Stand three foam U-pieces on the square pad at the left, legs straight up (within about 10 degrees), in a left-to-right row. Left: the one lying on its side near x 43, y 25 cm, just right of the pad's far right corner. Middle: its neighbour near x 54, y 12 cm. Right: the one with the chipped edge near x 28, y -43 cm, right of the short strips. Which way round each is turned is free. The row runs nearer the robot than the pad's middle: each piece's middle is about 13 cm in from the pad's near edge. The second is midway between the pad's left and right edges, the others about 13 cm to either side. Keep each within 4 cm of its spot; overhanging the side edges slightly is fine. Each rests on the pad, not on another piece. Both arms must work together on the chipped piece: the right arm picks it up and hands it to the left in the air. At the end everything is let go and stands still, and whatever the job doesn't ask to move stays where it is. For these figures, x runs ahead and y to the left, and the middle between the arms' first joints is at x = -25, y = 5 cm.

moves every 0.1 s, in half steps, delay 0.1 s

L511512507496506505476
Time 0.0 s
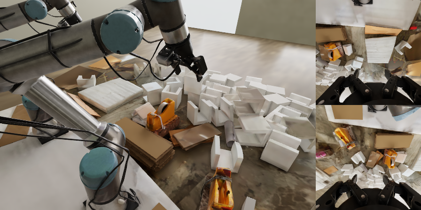C533 R527571404535588533429502570087 L401570532535588532430502572088

L520524514490510511476
L543550528479522520476
L563572541468532529490
L585600558454544535487
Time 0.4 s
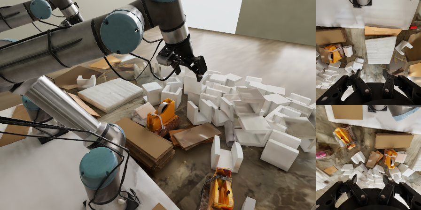C533 R527571404535588533429502570087 L405575534531592523436502577064

L603622568443550537500
L616638579431554533500
L624648584423554528500
L629652588415550519500
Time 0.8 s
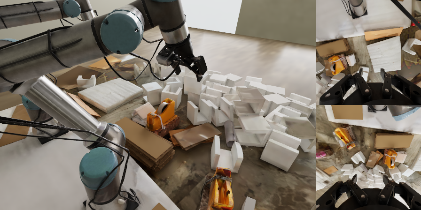C533 R527571404535588533429502570087 L417588542519598496451513586064

L630654590413546511500
L632654590409538501500
L633654592409532492500
L635654591408522484500
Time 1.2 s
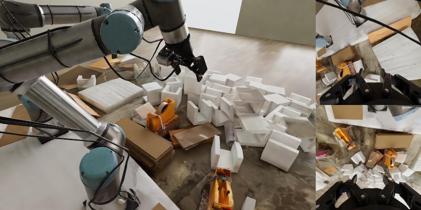C533 R527571404535588533429502570087 L433606552510590458466543584064

L636654593409514478500
L636654593411502470500
L637654594415492465500
L633650592423482463500
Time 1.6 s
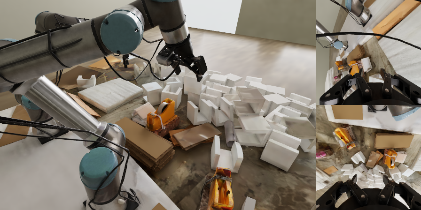C533 R527571404535588533429502570087 L449624563514567427476574563064

L630646590429476461500
L616630582440472464500
L603616573450470467500
L580594559461472475500
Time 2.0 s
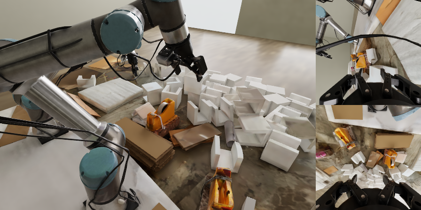C533 R527571404535588533429502570087 L464641573531540414484592537064

L563574546471476480500
L542550531481484488500
L525532518489490493500
L513518511495494496500
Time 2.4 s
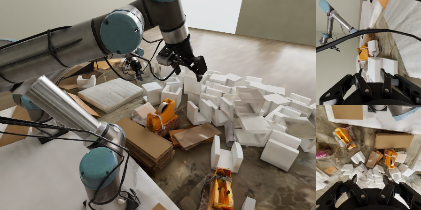C533 R527571404535588533429502570087 L472649578541527413489596525064

L506510506
L502506503
L501504502
L500504500
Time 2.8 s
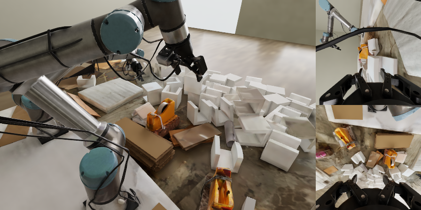C533 R527571404535588533429502570087 L472649579543526413489596524064

hold
hold
hold
hold
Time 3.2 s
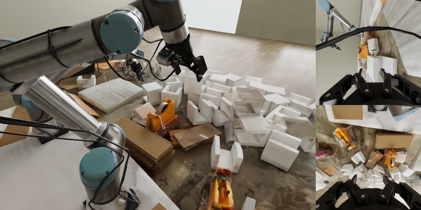C533 R527571404535588533429502570087 L472650579543526414489596524064

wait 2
L505508490493502497500
L508516479489504493500
L523532453478504487500
L534544430472502484500
L541542414475502485500
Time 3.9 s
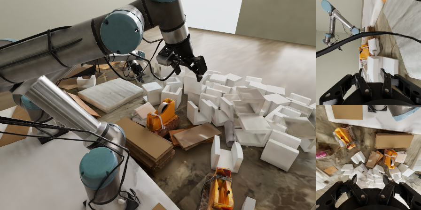C533 R527571404535588533429502570087 L474653574542518411494598517064

L546536406479500489500
L539526418486500492500
L533520431492500495500
L523506453
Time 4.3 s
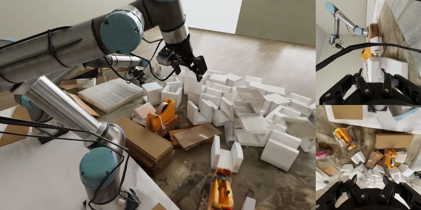C533 R527571404535588533429502570087 L478658565543510410497599510064

L516500472
L509496485
L506496494
L503494498
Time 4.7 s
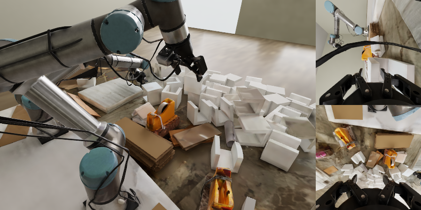C533 R527571404535588533429502570087 L480658562543509410498600509064

L503494498
L502494499
L502496499
hold
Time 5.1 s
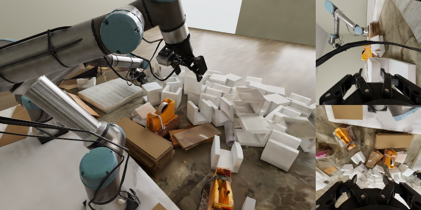C533 R527571404535588533429502570087 L480658561543509410498600509064

hold
hold
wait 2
L498500501500500500460
L499500503500500500460
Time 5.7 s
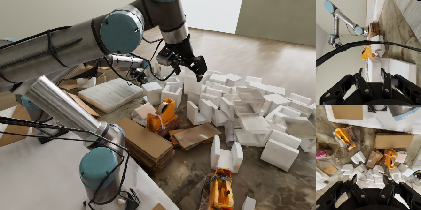C533 R527571404535588533429502570087 L480657561543509410498600509064

L499500503500500500460
hold
L498502501498500501460
L498504501498500501463
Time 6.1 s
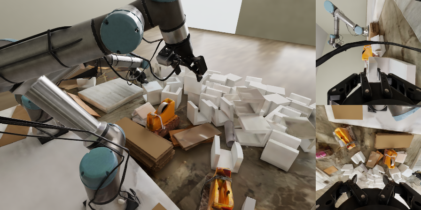C533 R527571404535588533429502570087 L481657562543509410498600510027

L497504499498500501474
L499504498500500500474
L500486500500500500474
L500470500
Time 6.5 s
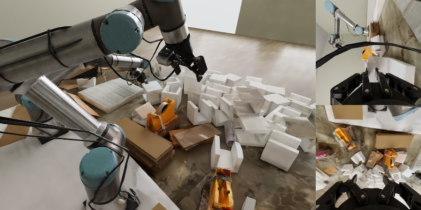C533 R527571404535588533429502570087 L480657562543509410498600509027

L497438507504500502490
L494406513509502504490
L492390521519502507490
L488384526526502512490
L488396526529500513490
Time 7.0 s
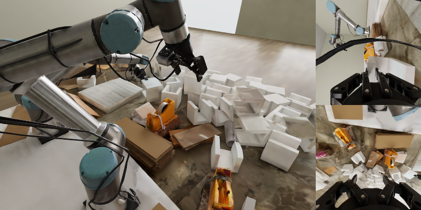C533 R527571404535588533429502570087 L479645564542516410495599515027

L488406526532500513490
L490426522528498511490
L492440517522498510490
L496458512516498507490
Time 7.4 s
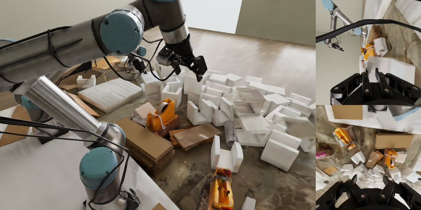C533 R527571404535588533429502570087 L478637566541527413490596525027

L497472507509498504490
L498482504505498501490
L498488501
L500490500
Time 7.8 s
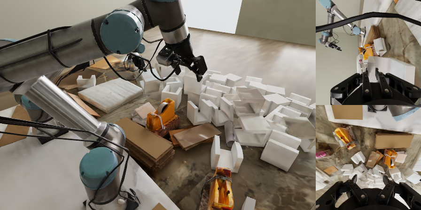C533 R527571404535588533429502570087 L478635567541531414488595528027

L500492500
L500492500
L500494500
hold
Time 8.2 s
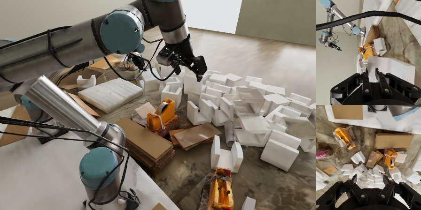C533 R527571404535588533429502570087 L478634567541531414488595529027

hold
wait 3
L482498502507504496490
L463492504514508492490
L422482510528516485490
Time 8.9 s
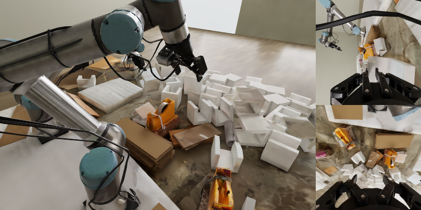C533 R527571404535588533429502570087 L477633567541532414489595530027

L387470515543522478490
L348460520556530473490
L320454523567536468490
L300452526573540467490
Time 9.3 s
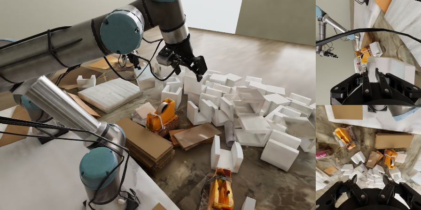C533 R527571404535588533429502570087 L459629570536546419505586551027

L288454529579544468490
L282462530581546472490
L277468531581548476490
L274480533582548480490
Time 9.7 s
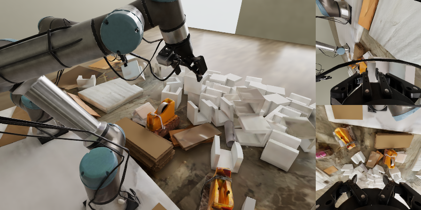C533 R527571404535588533429502570087 L437624573530565430524566571027

L271490532582548485490
L271504532582548492490
L271516532580548496490
L272528534579546503490
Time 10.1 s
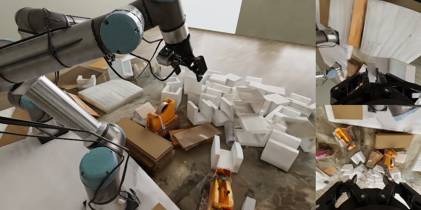C533 R527571404535588533429502570087 L410623576522584450543538582027

L272538534577546507490
L278548535574544513490
L282554535571542517490
L307568533560534517490
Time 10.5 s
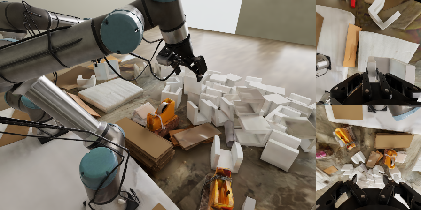C533 R527571404535588533429502570087 L383628581512596476558513581027

L330580533550528516490
L372596532533518512490
L404610531521512508490
L433610529513506506490
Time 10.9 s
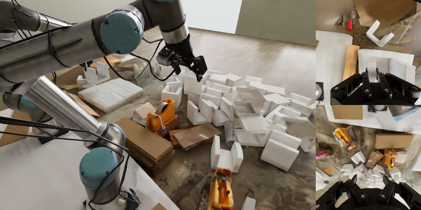C533 R527571404535588533429502570087 L364637585505600494566501575027

L454608524507502503490
L469590519
L480572513
L488550507
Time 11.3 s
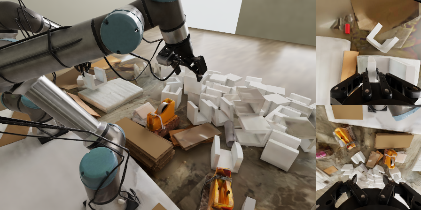C533 R527571404535588533429502570087 L358649587504600497567500574027

L493532504
L495520503
L497512502
L498508501
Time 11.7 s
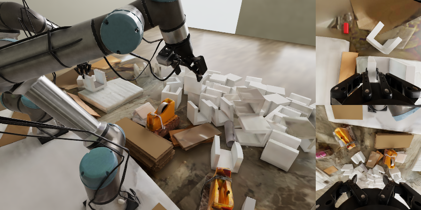C533 R527571404535588533429502570087 L358653588504600497567500574027

L497504499
hold
hold
hold
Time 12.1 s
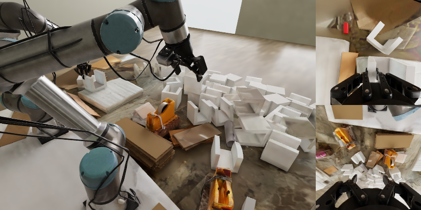C533 R527571404535588533429502570087 L357653588503600497567500575027

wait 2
L500498500500500500537
L500498500500500500537
L501498502500500500537
L501498502500500500537
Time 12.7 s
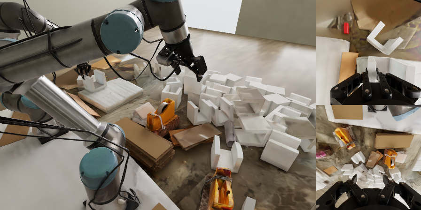C533 R527571404535588533429502570087 L357653588503600497567500575031

L501498502500500500532
L501498502500500500516
hold
hold
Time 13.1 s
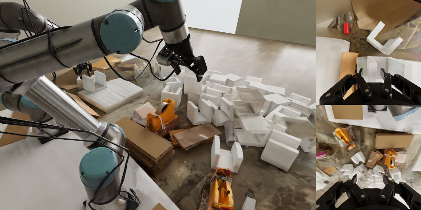C533 R527571404535588533429502570087 L357653588503600497567500575063

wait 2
L500482500
L500462500
L504432500500502500500
L507406500
L528406497500508500500
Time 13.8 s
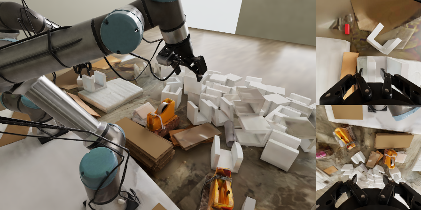C533 R527571404535588533429502570087 L358646588503600497567500574063

L549412491500512500500
L590438482501520502500
L623460474503528501500
L660482466503536501500
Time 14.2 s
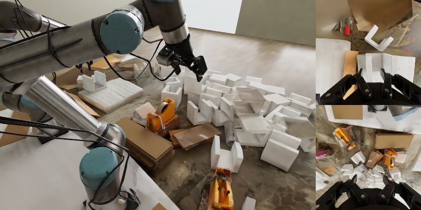C533 R527571404535588533429502570087 L365638587503600497571500570063

L684498460503540501500
L701506457503544501500
L712512455503546501500
L716516455501548502500
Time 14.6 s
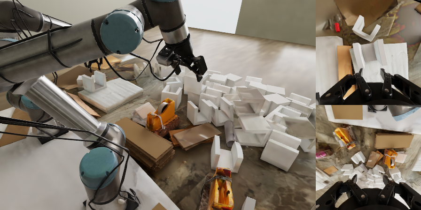C533 R527571404535588533429502570087 L387638582502600497582500557063

L719518453501548502500
L719520453502548503500
L721520452504548502500
L721520452504548502500
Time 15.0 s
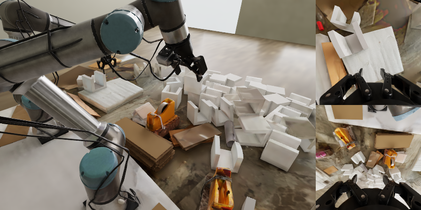C533 R527571404535588533429502570087 L413640577501600498592500540063

L721520452503548501500
L721520452503550501500
L721520452503550501500
L721520452501550502500
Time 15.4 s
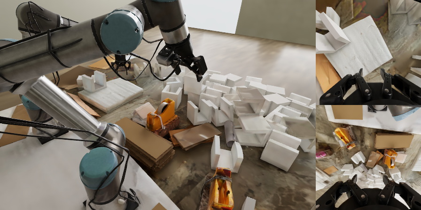C533 R527571404535588533429502570087 L440642572500600499598500520063

L721520452501548502500
L721522452501548502500
L718522451503548501500
L718522451503548501500
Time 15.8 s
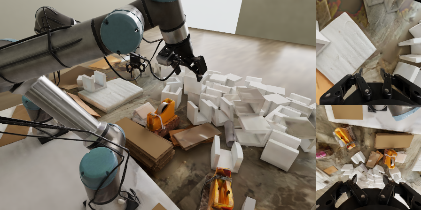C533 R527571404535588533429502570087 L467644566499600500600501500063

L718522451503548501500
L712520452503548501500
L706520454503546501500
L683520458503540501500
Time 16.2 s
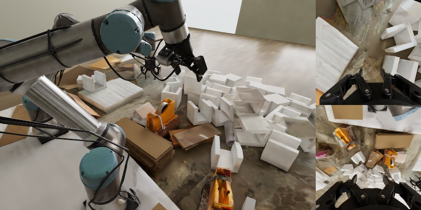C533 R527571404535588533429502570087 L496646560500600502597501478063

L663518464501536502500
L628516471501528502500
L599512477501522502500
L565510484501514502500
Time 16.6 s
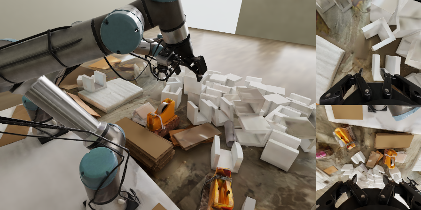C533 R527571404535588533429502570087 L512647557500600502594501466063

L539508490501510502500
L520506495
L510506496
L504504500
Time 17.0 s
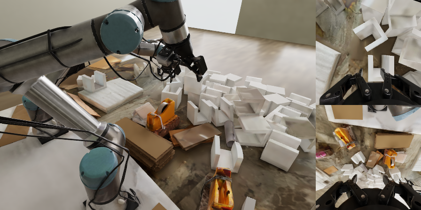C533 R527571404535588533429502570087 L516648556499600503593502463063

L502504499
L502504499
hold
hold
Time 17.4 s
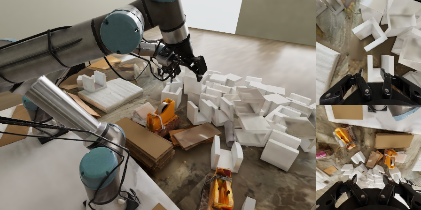C533 R527571404535588533429502570087 L517648556499600503593502462063

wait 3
L495518496496498500500
L493534488492498502500
L490570483489498505500
L486598481487498506500
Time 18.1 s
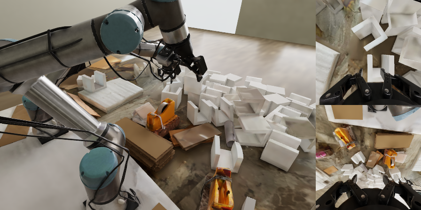C533 R527571404535588533429502570087 L516651555498600501593502463063

L488608484490498504500
L490610487493500504500
L493592493
L495574496
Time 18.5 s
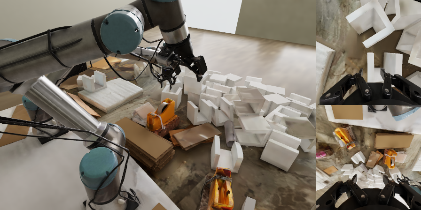C533 R527571404535588533429502570087 L515663553496600497593502463063

L496550498
L497530499
L497516499
L498508501
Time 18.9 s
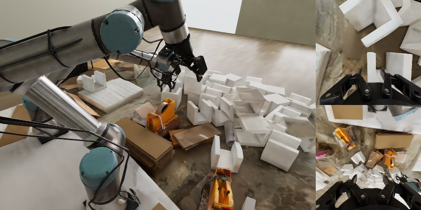C533 R527571404535588533429502570087 L515669552496600497593503463063

L498504501
hold
hold
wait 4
L502500499500500500460
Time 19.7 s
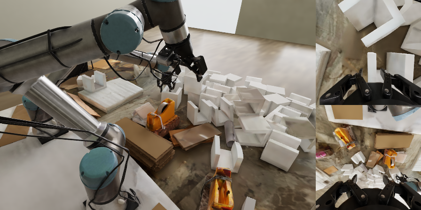C533 R527571404535588533429502570087 L514670553496600497593503463063

L502500499500500500460
L502500499500500500460
hold
L502498499500500500460
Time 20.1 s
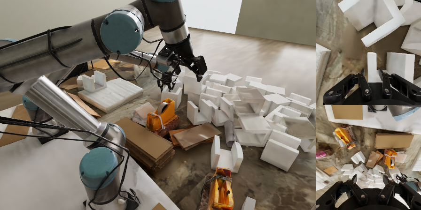C533 R527571404535588533429502570087 L514670553496600497593503463037

L500498500502500499463
L500498500500500500477
L500498500500500500477
L486486497500500500479
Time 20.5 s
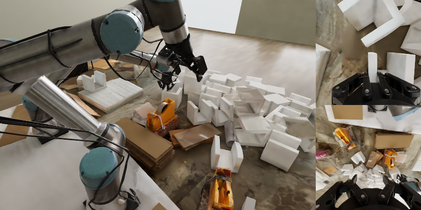C533 R527571404535588533429502570087 L515670553496600497593503463021

L473474493500500500480
L460438489500500500480
L453406489
L457386491
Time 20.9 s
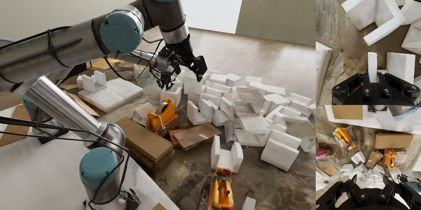C533 R527571404535588533429502570087 L512666551496600497593503463021

L463378492
L471392494
L476408496
L485436498
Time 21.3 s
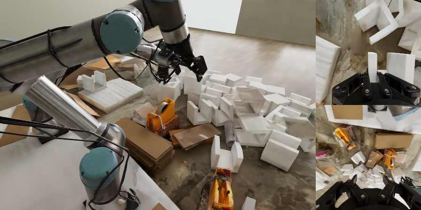C533 R527571404535588533429502570087 L507653550496600496593503463021

L491458501
L494474501
L497484502
L499490503
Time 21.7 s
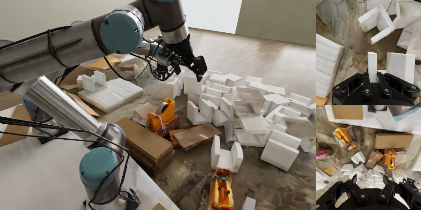C533 R527571404535588533429502570087 L506648550496600496593503463021

L499492503
L499494503
L501496502
hold
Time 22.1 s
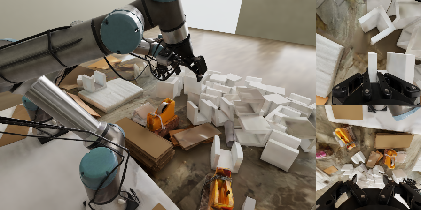C533 R527571404535588533429502570087 L506647550496600497593503463021

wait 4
L486498499501492506490
L474494500504486510490
L449486501509474523490
L426478501513462532490
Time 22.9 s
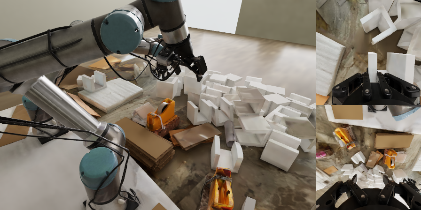C533 R527571404535588533429502570087 L504647551493600497594505466021

L400468500520450544490
L380460503527442552490
L364456503536438555490
L352452504543436558490
